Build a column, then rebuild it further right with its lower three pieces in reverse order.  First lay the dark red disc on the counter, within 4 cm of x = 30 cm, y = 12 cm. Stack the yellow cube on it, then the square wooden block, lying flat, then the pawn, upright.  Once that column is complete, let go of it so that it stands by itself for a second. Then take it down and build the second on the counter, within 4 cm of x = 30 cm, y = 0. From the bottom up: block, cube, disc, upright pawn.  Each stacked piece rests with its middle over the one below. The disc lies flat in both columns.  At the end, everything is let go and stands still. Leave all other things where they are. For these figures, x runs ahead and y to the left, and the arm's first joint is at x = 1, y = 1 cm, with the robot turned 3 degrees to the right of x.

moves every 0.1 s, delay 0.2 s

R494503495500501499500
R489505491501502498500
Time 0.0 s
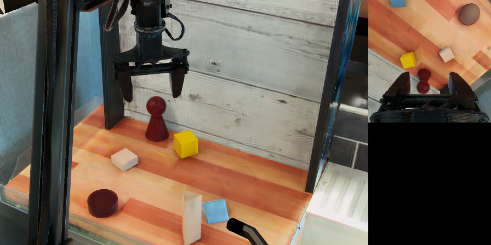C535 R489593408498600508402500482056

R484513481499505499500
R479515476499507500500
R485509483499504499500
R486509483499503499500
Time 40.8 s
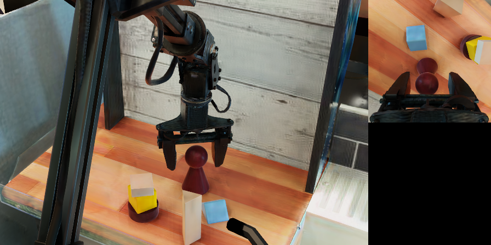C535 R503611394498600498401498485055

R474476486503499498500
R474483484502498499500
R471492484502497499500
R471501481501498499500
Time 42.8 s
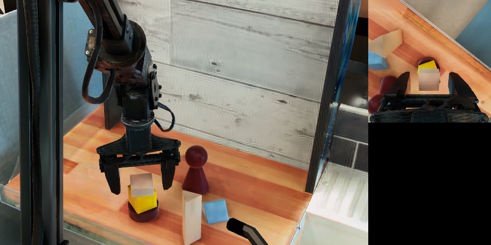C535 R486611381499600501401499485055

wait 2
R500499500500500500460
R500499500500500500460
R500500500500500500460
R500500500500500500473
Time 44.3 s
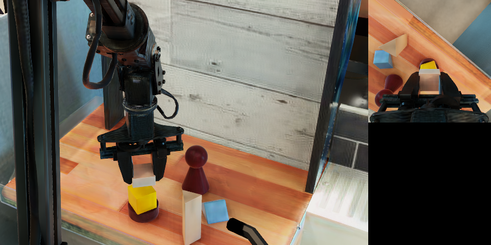C535 R488604379498600498402498479028

R533490484501497500490
R536493484502495500490
R535495484501497500490
R535502483501498500490
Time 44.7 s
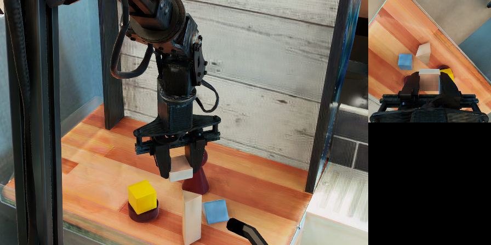C535 R499599374499600500405499468028

R535509482500496501490
R532511481500497501490
R521521487
R509533492
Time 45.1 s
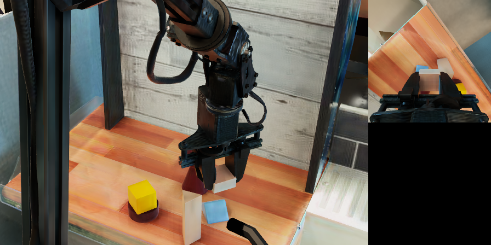C535 R512599370499600502409499459028

R501535494
R498531495497500501490
R498526497
R498521497
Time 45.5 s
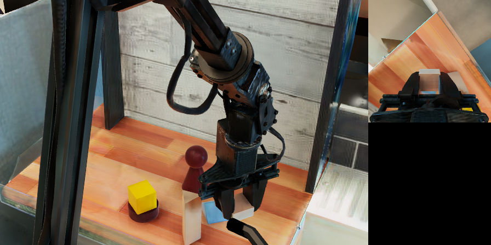C535 R516610368499600503408501460028

R498517497
R498513498
R499511499500499501490
R498510499
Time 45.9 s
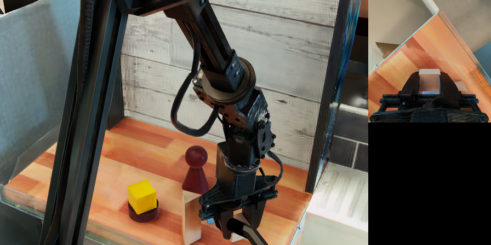C535 R516617368499600502408500461028

R499508499
R499508499
R499508500
R499506500
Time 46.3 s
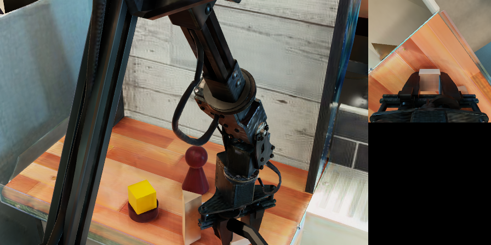C535 R515621368499600502408500460028

R500503500
R500502500499500500490
hold
hold
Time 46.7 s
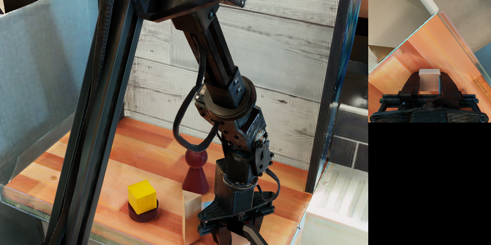C535 R515623367498600501408499460028

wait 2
R501500500500500500529
R501500500500500500529
R500500499500500500524
R500499500500500499506
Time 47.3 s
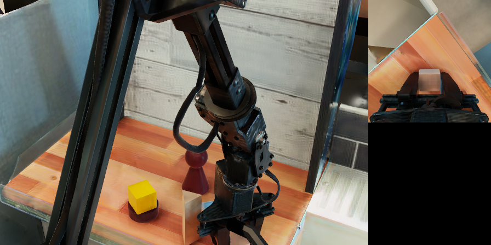C535 R515623367498600501408498460040

hold
hold
hold
R501490499
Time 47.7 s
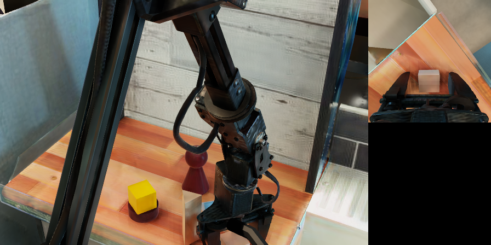C535 R515623367498600501408498461055

R501480497499500500500
R504468499500501499500
R507458503503502498500
R502448506503500498500
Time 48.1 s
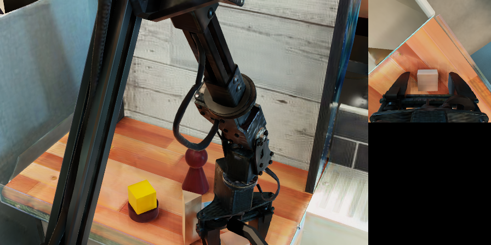C535 R515620366497600498408497461055

R497442506502498498500
R486457514504497498500
R476474520505496497500
R469485520502494498500
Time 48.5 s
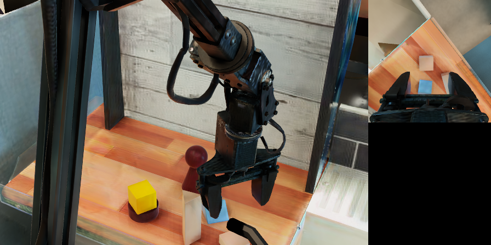C535 R515603367497600499408497462055

R464494520501493499500
R463502520501493500500
R461506520501493500500
R473504514501495500500
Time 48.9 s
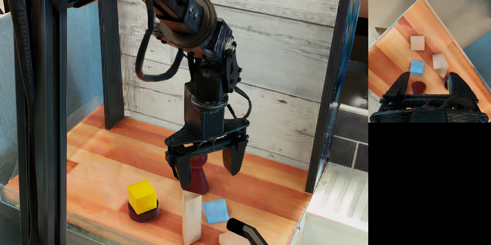C535 R505599373499600501409499459055

R473508512500494500500
R470514512500496501500
R465517514500495501500
R472522509499495501500
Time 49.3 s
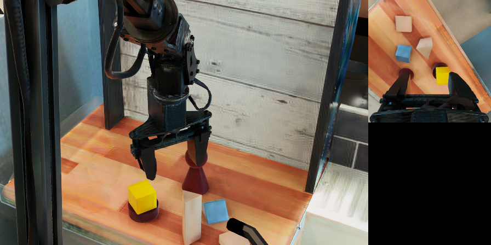C535 R495601378499600502410500456055

R481525505499496501500
R488524501498498501500
R492517499
R494514499
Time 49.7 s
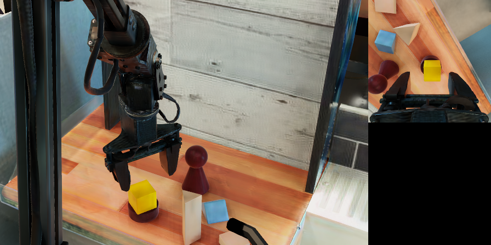C535 R487608381499600502413500451055

R496513499
R496512498
R497509499
R496509499
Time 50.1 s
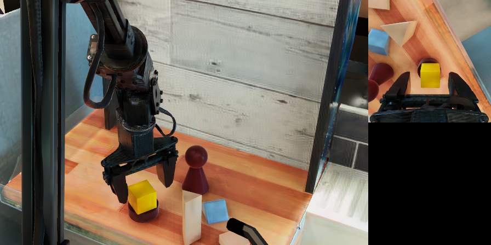C535 R486613382499600502413500451055

R496509498
R497508498
R499505499
R501503498
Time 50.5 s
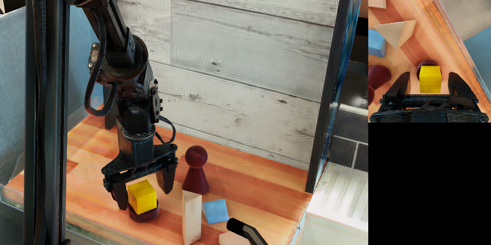C535 R486616382499600502413501451055

hold
hold
hold
hold
hold
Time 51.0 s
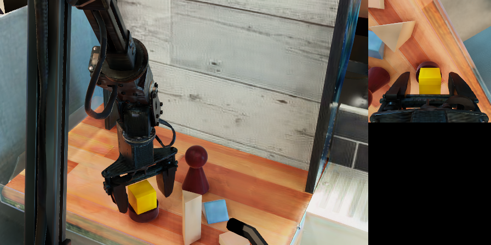C535 R486617382499600502413500451055

hold
R499501499499500500460
R500501500500500500460
R500500500500500500460
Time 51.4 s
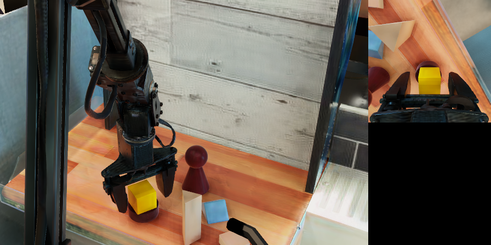C535 R486617382499600502413500451049

R500500500500500500473
R500500500500500500473
R500500500500500500473
R501490500
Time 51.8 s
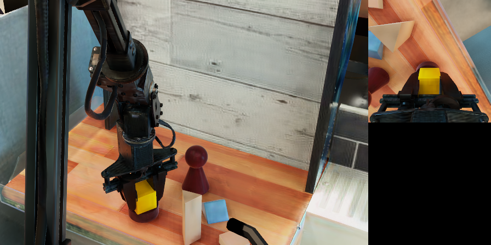C535 R486617381499600502413500451028

R501480500499501500490
R505468498
R508460498
R520456493502503499490
R531456487503505500490
R538466485503507500490
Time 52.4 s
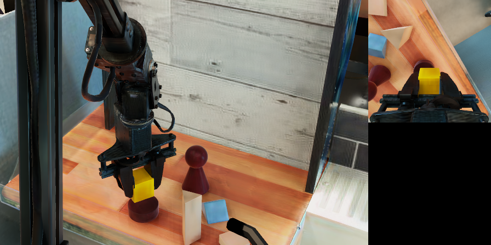C535 R486608379497600497413496451028

R540475484503508499490
R537482484502507500490
R538487483501506500490
R539492482501506499490
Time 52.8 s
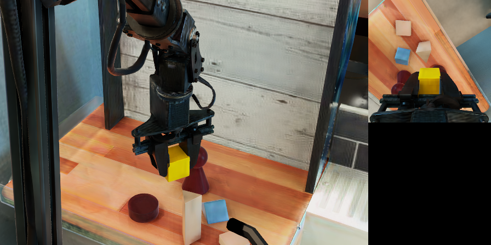C535 R498598374497600500411498454028

R539495482502507499490
R528510487501505499490
R518525491500504500490
R510533492
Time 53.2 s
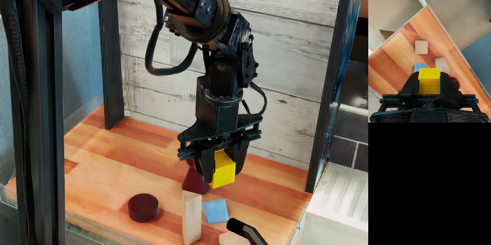C535 R511596369498600501409499458028

R504535493
R501530495
R500524497
R499518498
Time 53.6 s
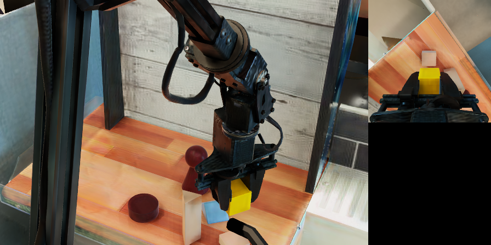C535 R514606368499600503408500460028

R499514498
R499512498
R499511499
R499509499500499500490
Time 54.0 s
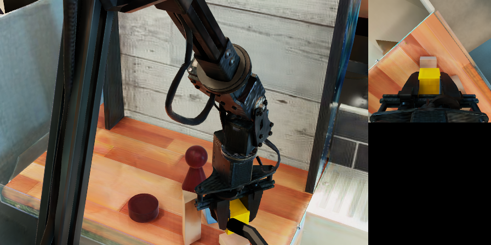C535 R514613368498600502408499460028

R499506499
R499506499
R500506500
R500506500
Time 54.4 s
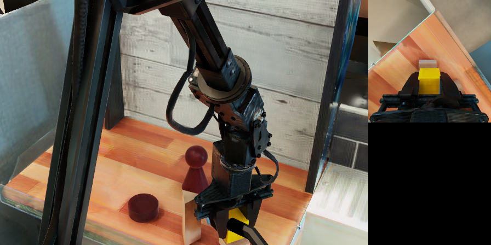C535 R514616367499600502408500460028

R501504500
R502502500
hold
hold
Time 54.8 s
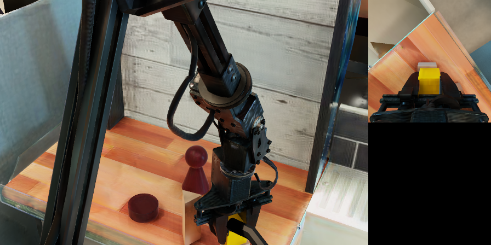C535 R514618367498600502409499459028

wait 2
R501500501500501500529
R501500500499501500529
R500500500499501500524
R501499500500500499506
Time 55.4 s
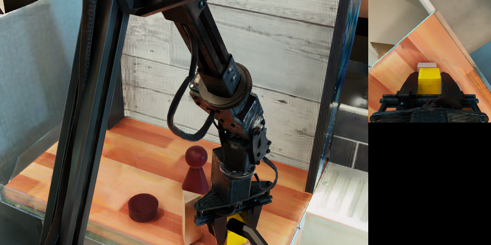C535 R514618367498600502409499459041

hold
hold
hold
R501489500
R502479499500501500500
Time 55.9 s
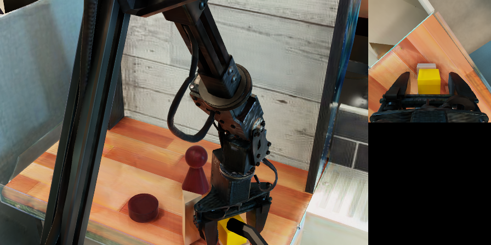C535 R514619367498600501409499459055

R502466502
R502456506502499498500
R497451512504498496500
R489451515504499496500
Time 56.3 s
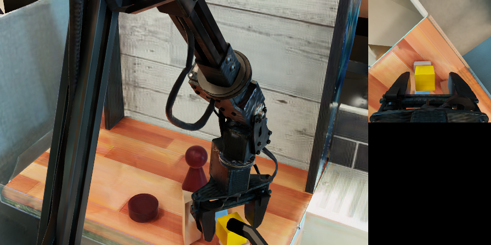C535 R513612366495600498408495460055

R478471519503498497500
R469492522502497498500
R463504522501496499500
R472504515500495499500
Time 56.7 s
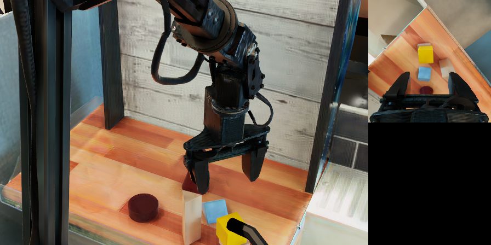C535 R510599370498600502407499464055

R473505516501495499500
R470510517
R464514519
R473510513499496500500
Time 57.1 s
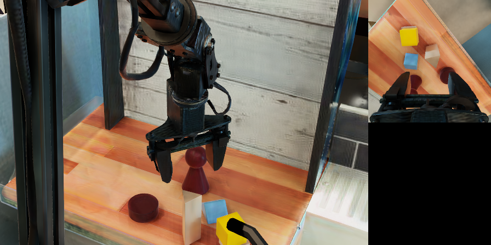C535 R500600376499600503407500464055

R477513511499496500500
R480516510
R480518509
R484513507
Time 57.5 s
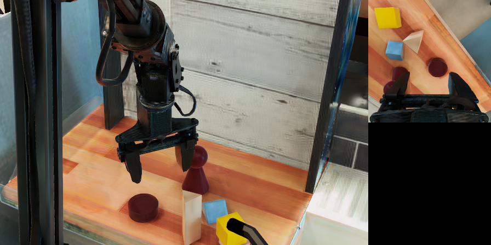C535 R491605380499600503407500463055

R490512504
R493512503
R495512501
R496509501
